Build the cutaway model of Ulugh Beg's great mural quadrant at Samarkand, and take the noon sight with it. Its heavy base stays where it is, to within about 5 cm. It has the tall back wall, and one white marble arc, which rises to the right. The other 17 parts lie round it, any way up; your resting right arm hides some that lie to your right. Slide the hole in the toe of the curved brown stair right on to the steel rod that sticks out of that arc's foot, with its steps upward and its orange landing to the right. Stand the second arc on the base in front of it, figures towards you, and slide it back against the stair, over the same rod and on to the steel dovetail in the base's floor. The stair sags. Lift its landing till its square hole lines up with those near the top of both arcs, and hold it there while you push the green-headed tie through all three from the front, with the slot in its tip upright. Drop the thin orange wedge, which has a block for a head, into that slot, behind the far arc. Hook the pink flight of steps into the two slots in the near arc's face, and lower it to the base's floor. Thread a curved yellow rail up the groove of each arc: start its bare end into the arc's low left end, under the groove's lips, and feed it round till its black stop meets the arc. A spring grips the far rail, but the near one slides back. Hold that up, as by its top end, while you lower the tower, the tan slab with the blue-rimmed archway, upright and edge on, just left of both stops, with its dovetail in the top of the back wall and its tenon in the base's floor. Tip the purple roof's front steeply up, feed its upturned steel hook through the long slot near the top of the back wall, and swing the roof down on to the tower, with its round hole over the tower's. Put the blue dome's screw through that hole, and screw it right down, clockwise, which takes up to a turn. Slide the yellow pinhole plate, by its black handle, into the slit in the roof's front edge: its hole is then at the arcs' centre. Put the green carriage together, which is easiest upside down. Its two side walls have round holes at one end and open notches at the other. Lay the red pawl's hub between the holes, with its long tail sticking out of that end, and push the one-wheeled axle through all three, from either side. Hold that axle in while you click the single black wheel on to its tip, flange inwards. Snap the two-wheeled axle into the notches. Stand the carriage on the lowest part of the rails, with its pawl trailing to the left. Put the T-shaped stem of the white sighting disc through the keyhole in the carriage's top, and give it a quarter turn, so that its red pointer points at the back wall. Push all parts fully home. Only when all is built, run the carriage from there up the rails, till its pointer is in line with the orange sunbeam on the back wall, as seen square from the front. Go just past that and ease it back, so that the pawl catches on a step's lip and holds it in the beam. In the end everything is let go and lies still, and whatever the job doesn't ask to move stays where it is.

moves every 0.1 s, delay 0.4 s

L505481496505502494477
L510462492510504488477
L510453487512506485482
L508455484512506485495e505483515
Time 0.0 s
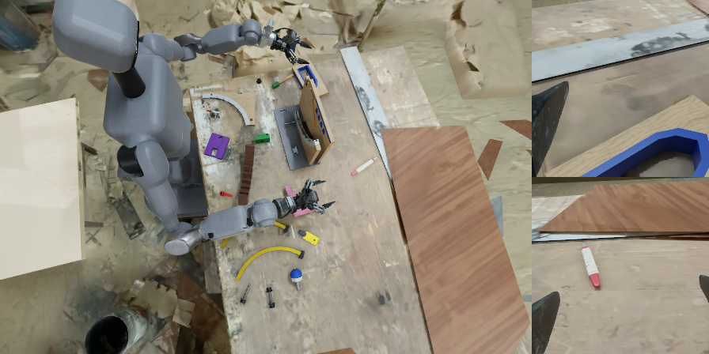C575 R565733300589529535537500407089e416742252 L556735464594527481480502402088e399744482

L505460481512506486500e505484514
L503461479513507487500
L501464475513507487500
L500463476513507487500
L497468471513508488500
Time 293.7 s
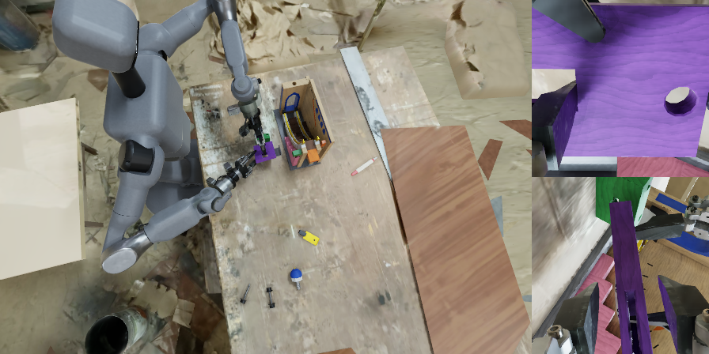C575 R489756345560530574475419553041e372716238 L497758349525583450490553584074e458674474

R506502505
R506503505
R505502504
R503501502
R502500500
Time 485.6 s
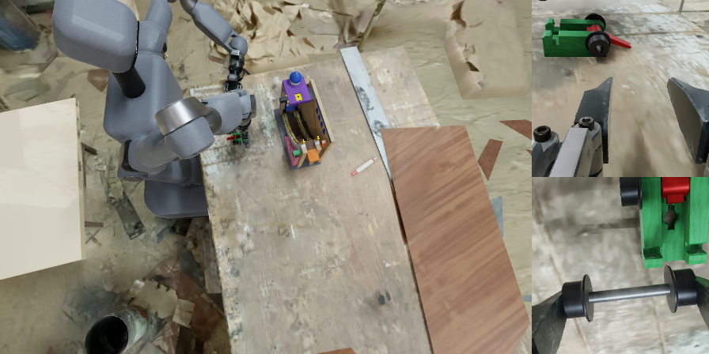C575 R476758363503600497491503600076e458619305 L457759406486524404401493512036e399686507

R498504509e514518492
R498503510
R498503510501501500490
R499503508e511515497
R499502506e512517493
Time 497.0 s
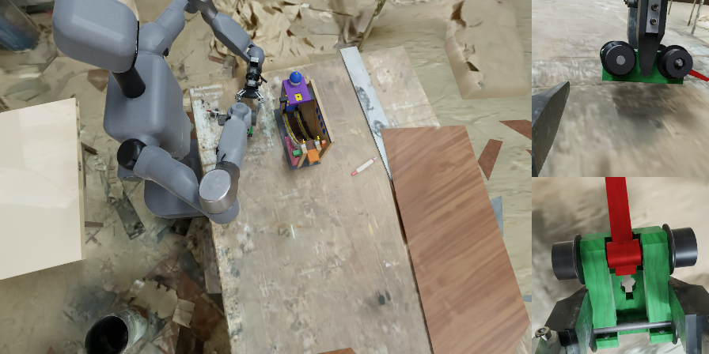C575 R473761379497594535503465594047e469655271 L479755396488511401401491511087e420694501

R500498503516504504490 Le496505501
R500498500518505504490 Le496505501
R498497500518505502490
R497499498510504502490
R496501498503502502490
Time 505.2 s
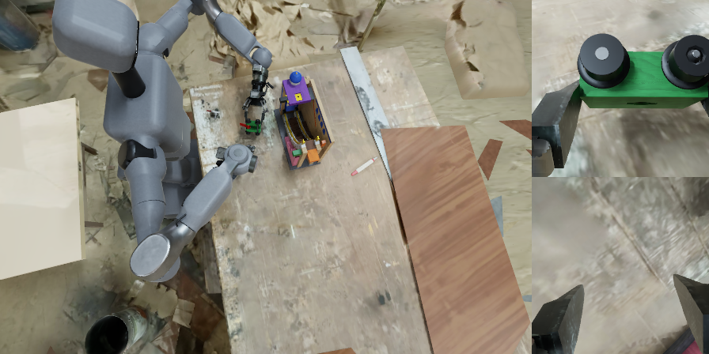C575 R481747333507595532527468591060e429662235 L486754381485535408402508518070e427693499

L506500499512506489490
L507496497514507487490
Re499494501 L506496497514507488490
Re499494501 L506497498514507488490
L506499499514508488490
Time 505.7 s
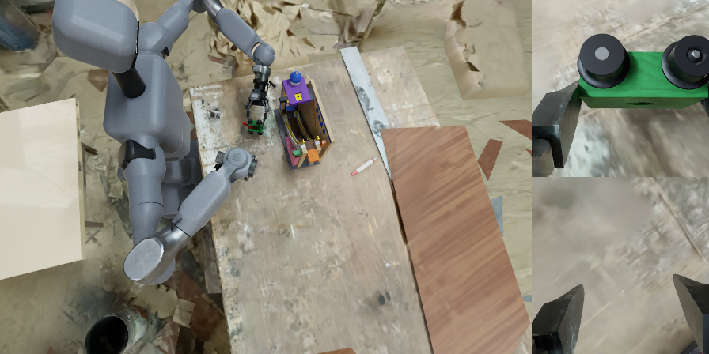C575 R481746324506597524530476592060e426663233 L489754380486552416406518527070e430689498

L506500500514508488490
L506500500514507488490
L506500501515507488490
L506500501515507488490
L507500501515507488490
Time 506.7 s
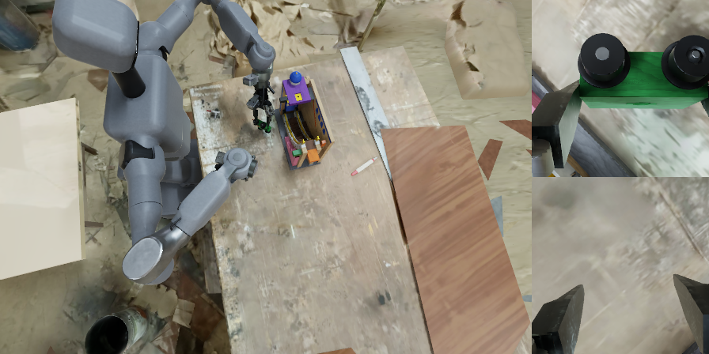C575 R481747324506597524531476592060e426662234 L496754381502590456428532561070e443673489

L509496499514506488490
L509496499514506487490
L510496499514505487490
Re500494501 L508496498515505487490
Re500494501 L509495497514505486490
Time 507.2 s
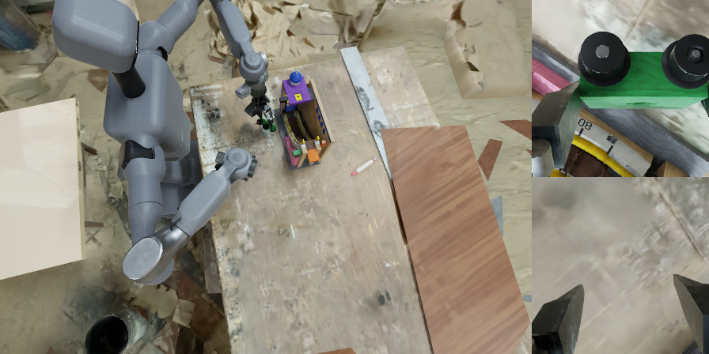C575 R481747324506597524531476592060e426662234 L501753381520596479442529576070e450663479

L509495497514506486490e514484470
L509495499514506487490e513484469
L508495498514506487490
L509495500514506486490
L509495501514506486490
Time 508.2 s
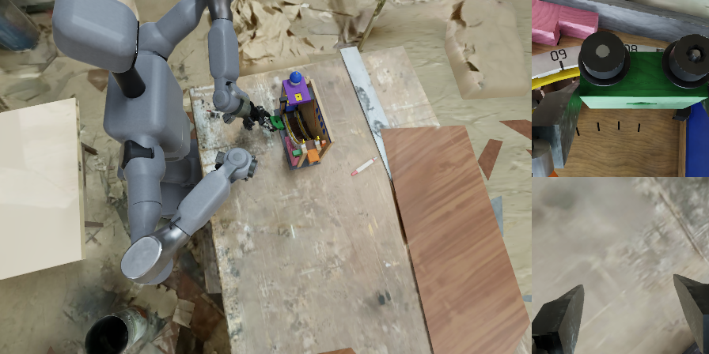C575 R481747324506597524531476592060e426661234 L511748379563576514468509594070e463645449

L505498503506503494490
L507496505507503493490
L505497505506502495490e503503493
L503499503503500498490e504506500
hold
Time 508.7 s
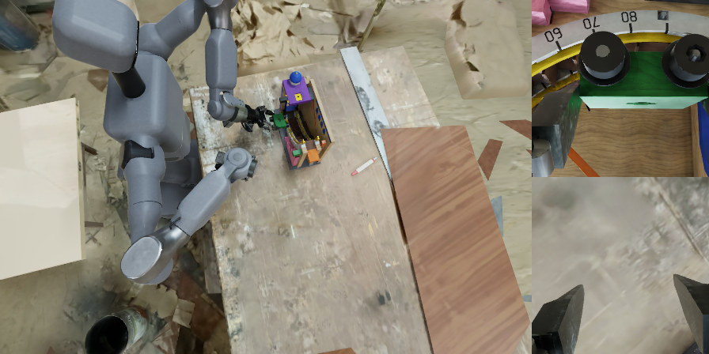C575 R481747324506597524531476592060e426661234 L514746380573566519475500597070e464642440

hold
hold
hold
hold
hold
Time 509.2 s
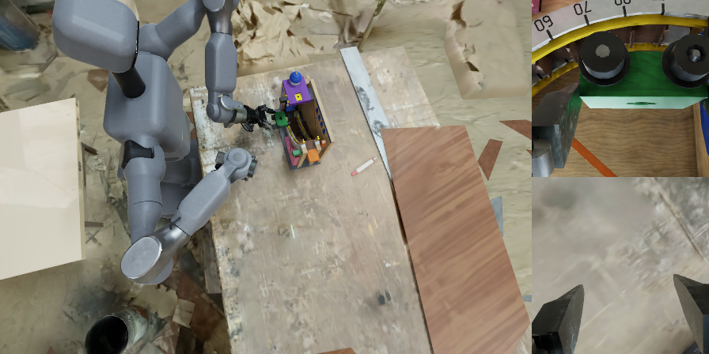C575 R481747324506597524531476592060e426661234 L516746382576562522475496597070e465643438

L511501503
L522502506
L528502510
L528503510e503516518
L528503510e503518519
L525505510
L516502505
L508505507
L504510508499500499490e502514511
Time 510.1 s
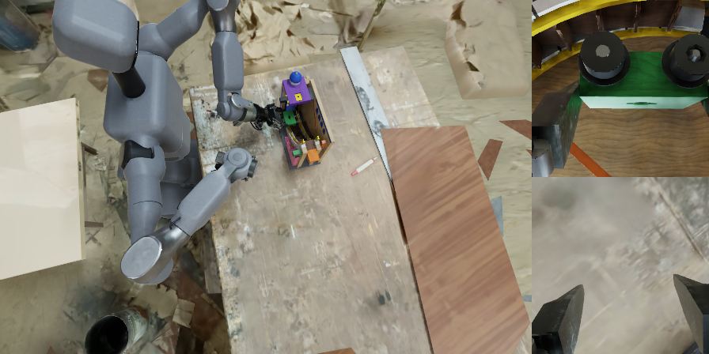C575 R481747324506597524531476592060e426661234 L528747385576561521476496597070e466646443

L502512510e502517514
L498513508
L498509504
L499505504
L499506504499500500490e500510509
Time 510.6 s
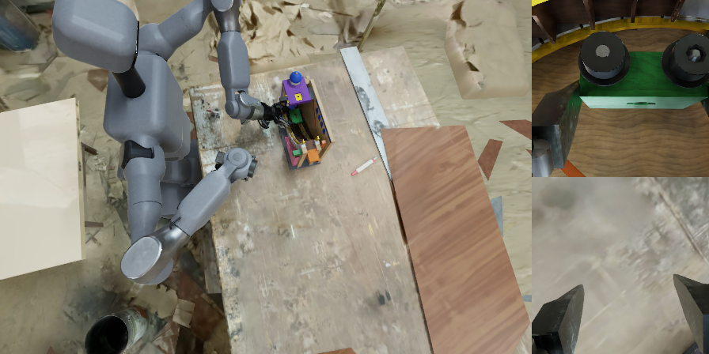C575 R481747324506597524531476592060e426661234 L533750388577561521476497597070e467651448

L499506504e500513511
L497509505
L497507503
L499505502
L499503502
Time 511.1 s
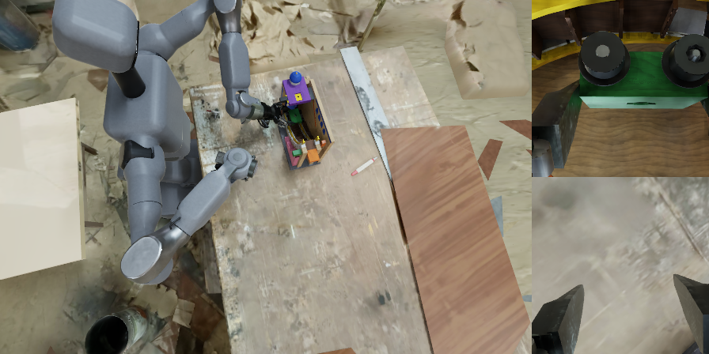C575 R481747324506597524531476592060e426661234 L532753390577561521476498597070e467656451

Le499505505
Le499505505
hold
hold
hold
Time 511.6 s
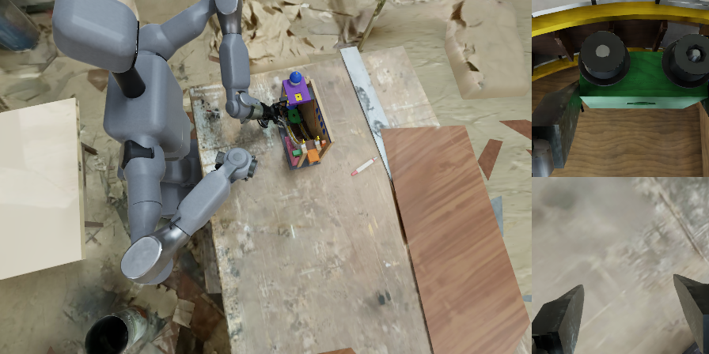C575 R481747324506597524531476592060e426661234 L532755391577561520476498597070e467658452

L499502500
L499504500
L499506500
L500506500
L500506501e501510504
L501506501e501511505
L499505501
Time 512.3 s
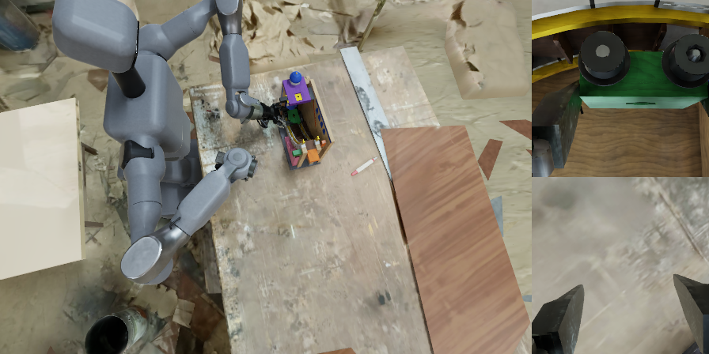C575 R481747324506597524531476592060e426661234 L531756391577561520476498597070e467660453

hold
hold
hold
L500501500499500500514
L500501500499500500510
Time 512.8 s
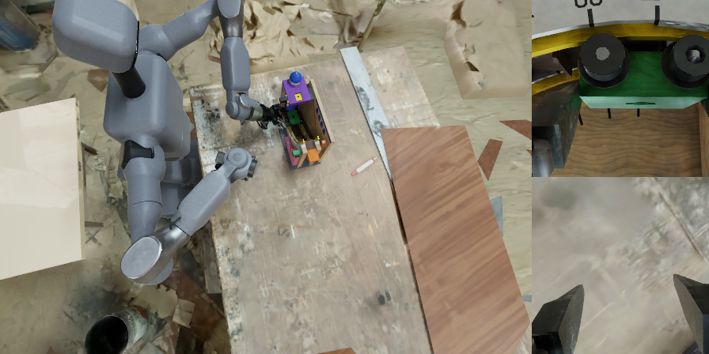C575 R481747324506597524531476592060e426661234 L531758391577561520476498597070e468663454

L500501500499500500509
hold
hold
hold
hold
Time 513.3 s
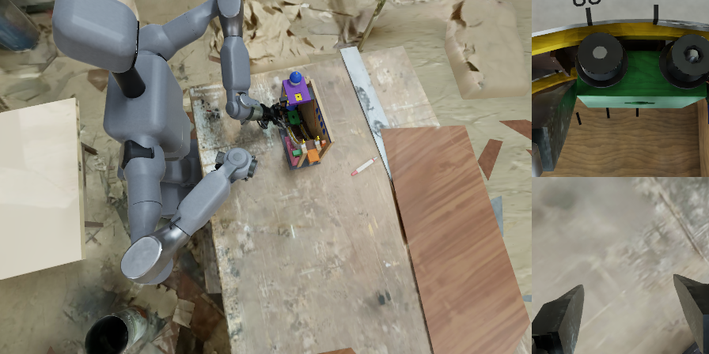C575 R481747324506597524531476592060e427660235 L532758391577561520476499597079e468663454

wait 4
R494500514500506503500 L493494499
R488501527499512507500 L485489497
R489502523499508505500 L487489496
R489503522498508505500 L480490497498501501500
R485502527499512508500 L471489499496502502500
R489502522498508506500 L474490499496503502500
R489502522498508505500 L477498509492505503500
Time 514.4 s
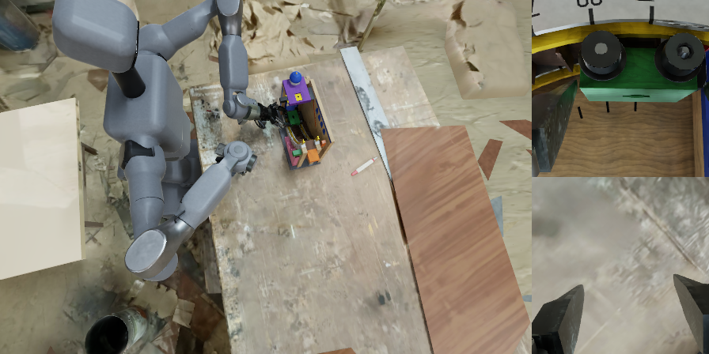C575 R478747332503597523542478588060e433654239 L528755390577561519476500597079e466662456

R486502527498512507500 L476504520488506503500
R488502522498509506500 L478505522491504503500
R490502520499507505500 L483502524491503502500
R489502522499509505500 L489497530489503501500e442520560
R487502524498510506500e520488525 L488498539489501501500e428524562
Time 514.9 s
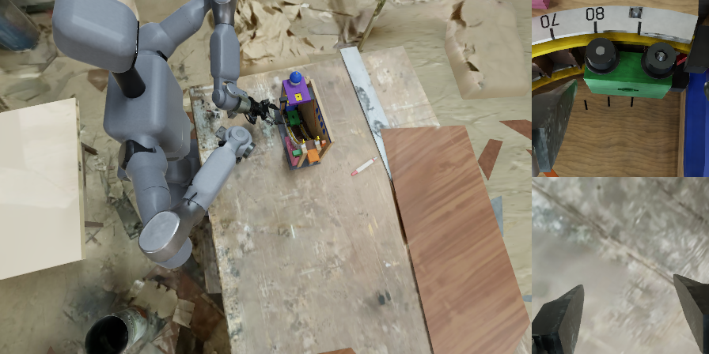C575 R470747345495598521562487577060e443647248 L516753393575565506482512598079e457662469

R492501516499505504500e512490518 L491500522493501501500
R493502517499506504500 L494498522493501500500
R488502525499510506500 L496494528489501499500
R486502526498509506500 L496495535488499499500
R486502527499509506500e515487531 L502494533489501499500
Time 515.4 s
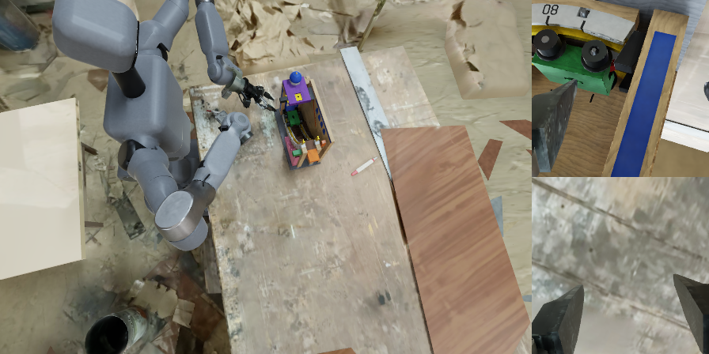C575 R465748355488597520573495569060e453642259 L510752406574566492486528595079e429669496

R485503530499510506500e514483534 L508494535489503499500
R488504525498509505500 L512493538490501498500
R487503526498509505500 L518494536497500498500
R486503529499510506500e510489532 L523493532502501499500
R485503530500509506500e507485536 L527490530504502498500
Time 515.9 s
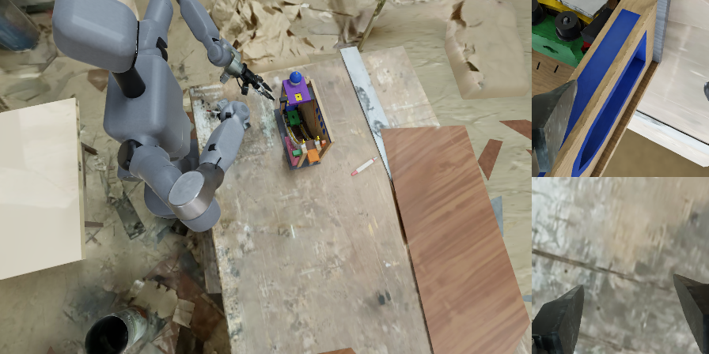C575 R457748368481596521584505554060e460638271 L510748419575561474491547588079e402676506

R494503515499506502500 L519492521503501498500
R492503517499507503500 L508497510
R487503527499510506500e505490532 L501499501
R485504528499509506500e502485538
R490505524498509505500
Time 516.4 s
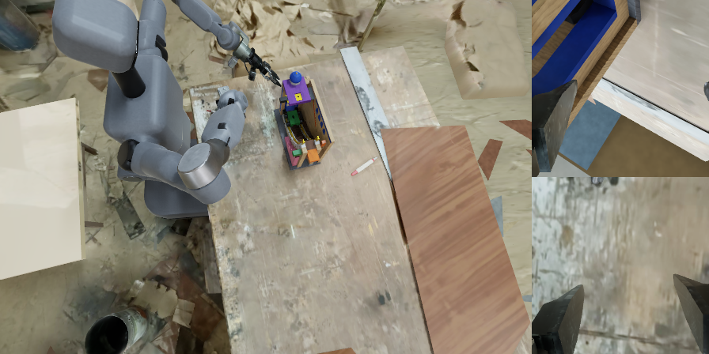C575 R451749381475594523591514540060e465634286 L519745433576559472495548588079e391679507

R490504523499510505500
R490504522499509505500e498490530
R492503515499505504500e493484528
R498504510498504501500
R497502510499505502500
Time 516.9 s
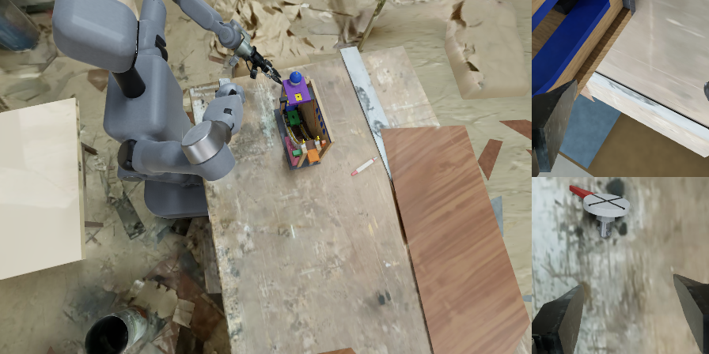C575 R444751394470591527594525522060e467630299 L519745433576559472495547588079e391679507

R496502510499505502500
R496502508499504502500e497495513
R496501507500503502500e496494513
R498501506499503502500
R498502506499503502500
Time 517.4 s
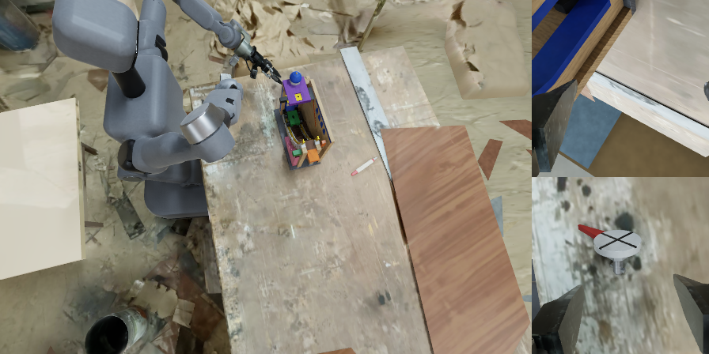C575 R441752401467590529594531513060e467628308 L519745433576559472495547588079e391679507

R499502506499503501500
R498501504
R499500502
hold
hold
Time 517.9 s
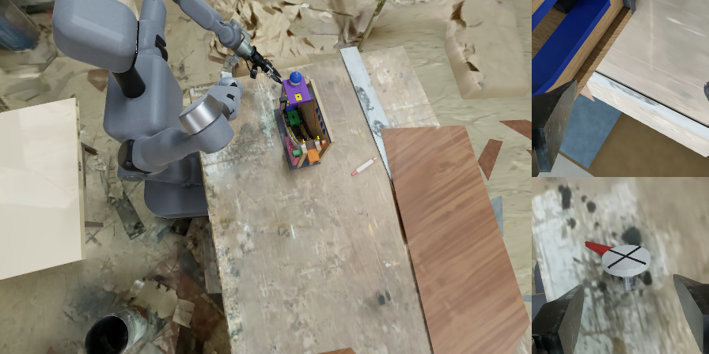C575 R439752404465589530594534507060e466627313 L519745433576559472495547588079e391679507

hold
R497512503
R494522505499500501500
R492521503
R494518503
R495516503e512518504
R495514502e513520501
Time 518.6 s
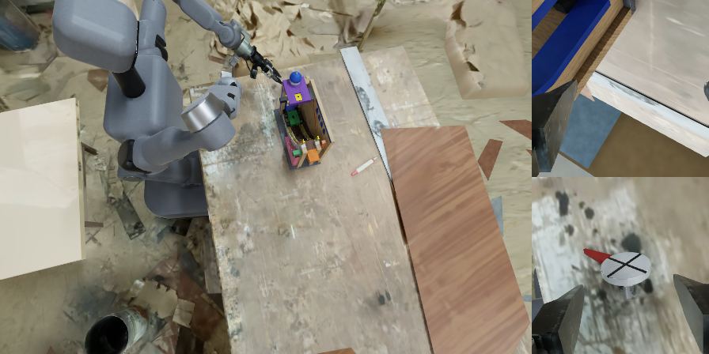C575 R438756406465589529594535507060e468629315 L519745433576559472495547588079e391679507

R495508503
R497506503
R498507503
R497507503e507513500
R498507502e508514499
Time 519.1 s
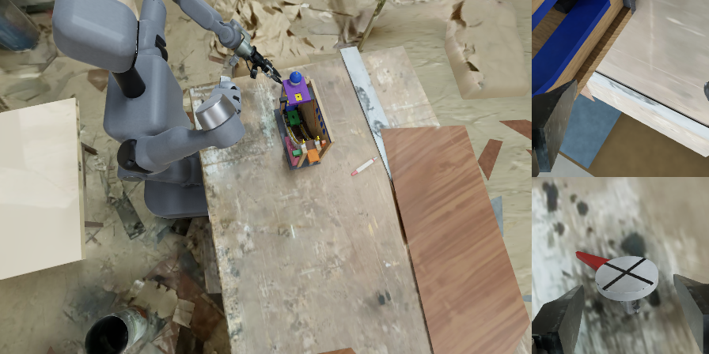C575 R435763407464589529593535506060e473636319 L519745433576559472495547588079e391679507

R497506503
R498505502
R499503501
Re503505499
Re502505498
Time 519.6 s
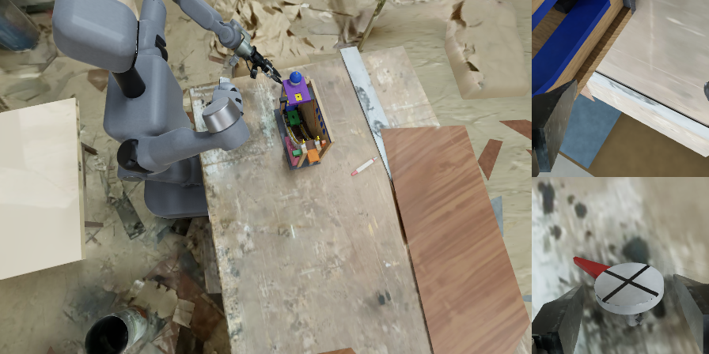C575 R434766408464589529593535506060e475640319 L519745433576559472495547588079e391679507

hold
R501500501500500500460
R501500500500500500460
R501500500500500500460
R500500500500500500460
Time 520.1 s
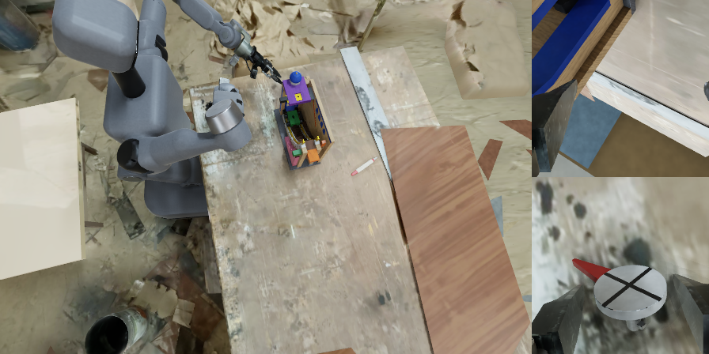C575 R434767409464589529593535506060e476642319 L519745433576559472495547588079e391679507

R500500500500500500460
R500500500500500500460
hold
hold
hold
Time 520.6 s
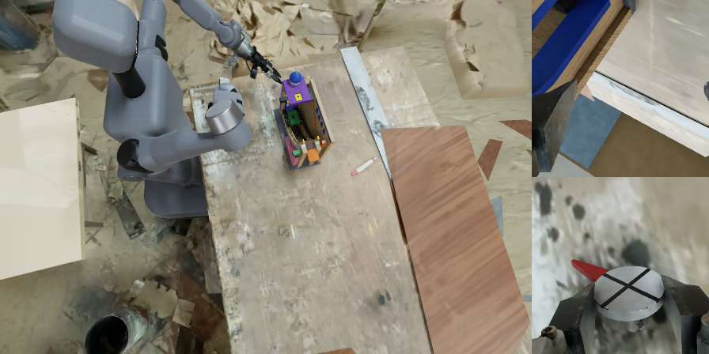C575 R434767409464589529593535506044e476642319 L519745433576559472495547588079e391679507

hold
R500489500
R501479500
R518472506506503498490
R534471511512506496490
R540476507512508495490
R537482501510507496490
R535486499509507495490
R522491499506505497490
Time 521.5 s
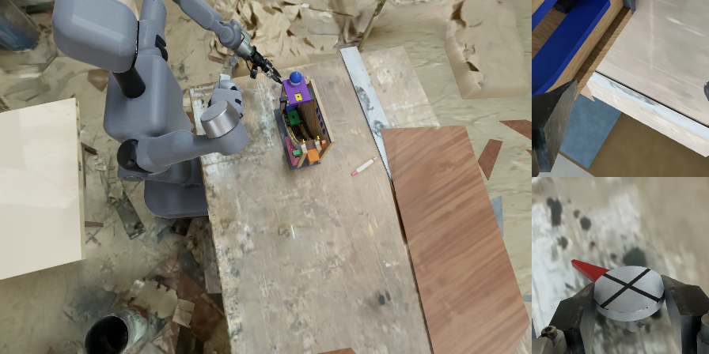C575 R440758411468587537594532506044e474639312 L519745433576559472495547588079e391679507

R522492496505505497490
R530491494507506496490
R537489492508507495490
R523493493505505497490e493498483
R523494492505505496490
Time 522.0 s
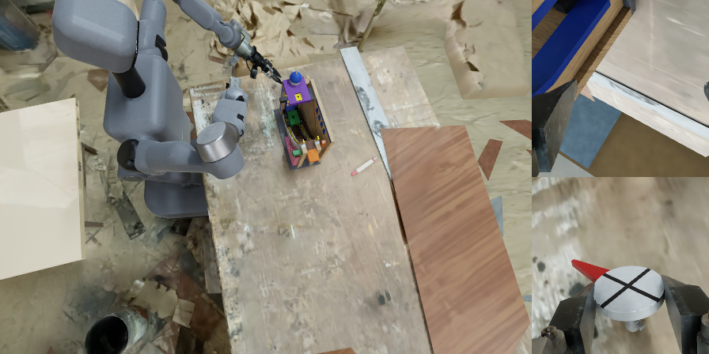C575 R454752411478583551597525500044e472638298 L519745433576559472495547588079e391679507

R529493489506506495490
R536492485507508495490
R523494490504505497490
R522495489504505496490
R528493486506506494490
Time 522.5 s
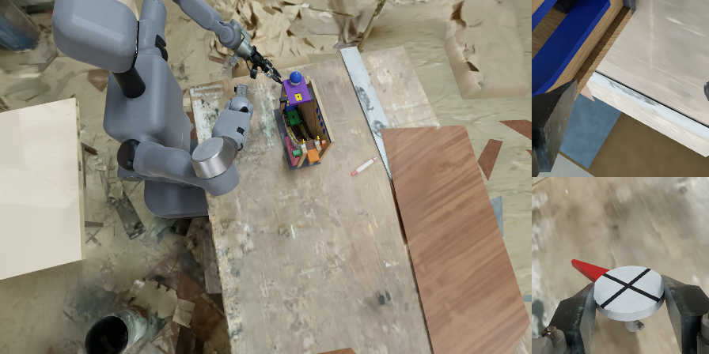C575 R469748408491578562598518493044e469639287 L519745433576559472495547588079e391679507

R533494481507508494490
R521496487505506497490
R520497487505506497490
R526496485507506495490
R532497480508508494490
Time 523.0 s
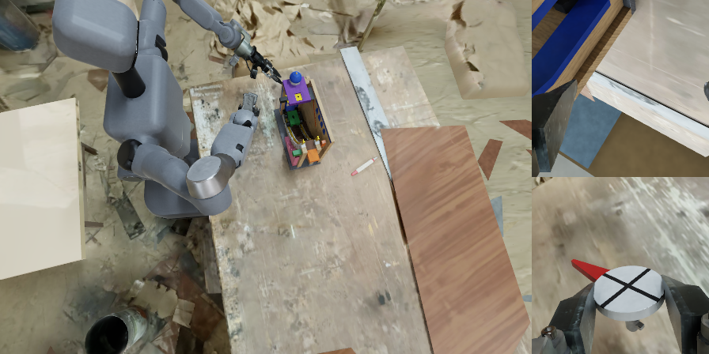C575 R483744402505571570598510484044e465641276 L519745433576559472495547588079e391679507

R520499486505506497490
R519499487505506497490
R526497486508507495490
R530499482508508495490
R532500485508509495490
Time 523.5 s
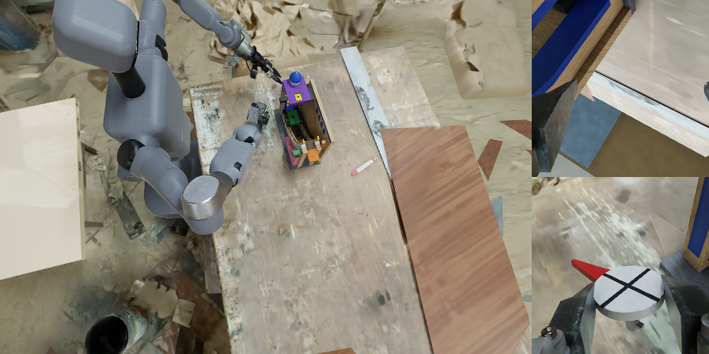C575 R495743395518563576597504474044e461646265 L519745433576559472495547588079e391679507

R535498489510509494490
R529500491509507495490
R530502496509507496490
R532500502510508495490
R528501503509507496490
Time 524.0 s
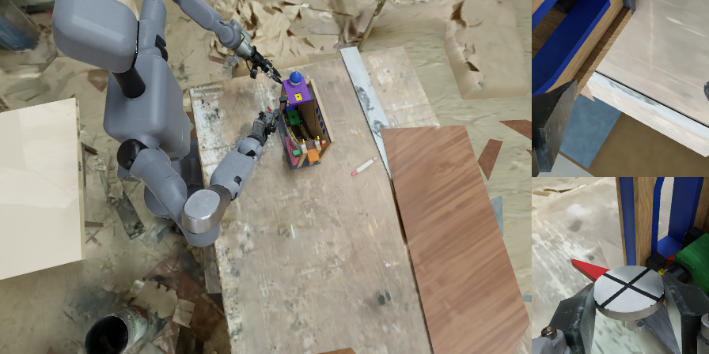C575 R510740389534547581593499462044e460653260 L519745433576559472495547588079e391679507

R520503507506504498490
R517504509503502499490
R514503510502501499490
R512501508502501499490
R510501506
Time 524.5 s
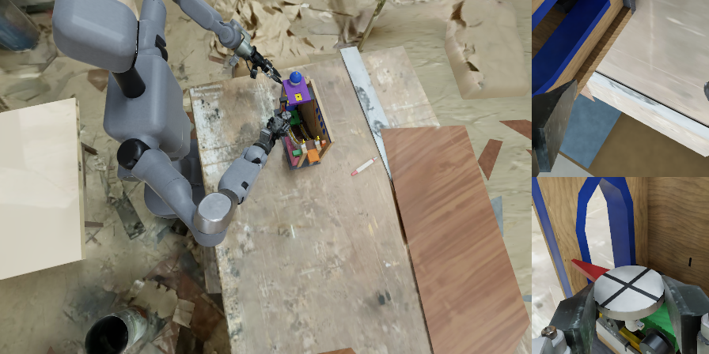C575 R524740389546532583588499452044e464661260 L519745433576559472495547588079e391679507

R508501505502501500490
R507500505
R506501505
R506500505501500499490
R505500504
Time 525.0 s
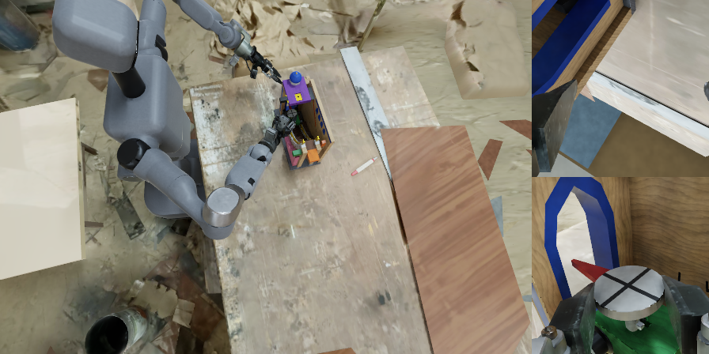C575 R529741393548529583587499450044e468664264 L519745433576559472495547588079e391679507

R503501502
R501499502
R499499502
hold
hold
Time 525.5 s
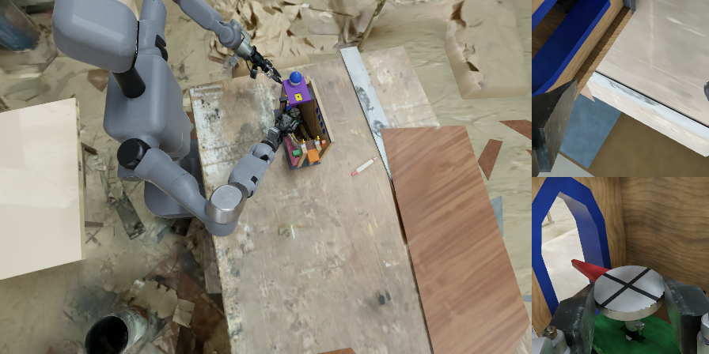C575 R532741394549528583586499449044e470666266 L519745433576559472495547588079e391679507

hold
R498501501501501500490
R498503500
R497504500
R499502500
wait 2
R499503499
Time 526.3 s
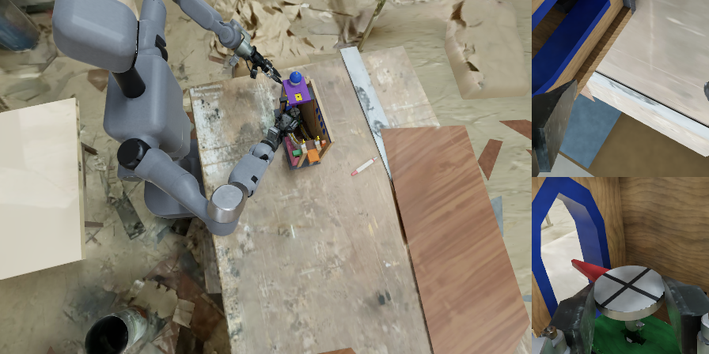C575 R532742395549527583586500449044e470666267 L519745433576559472495547588079e391679507

R499505498
R499507498
R500507499
R500507499
R500507499
R500508499
R501508499
